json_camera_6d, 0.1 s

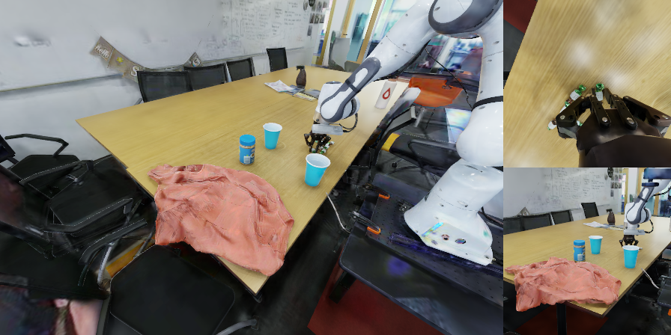R 332 -94 1040, -5 79 61, -100 -8 2, 28. Camera 565, 4 -79 -61
{"arm": {"position": [0.332, -0.094, 1.040], "rotation": [-0.068, 0.603, -0.795, -0.996, -0.081, 0.024], "gripper": 0.028}}

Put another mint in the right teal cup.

{"arm": {"position": [0.329, -0.098, 1.046], "rotation": [-0.078, 0.609, -0.789, -0.996, -0.074, 0.042], "gripper": 0.000}}
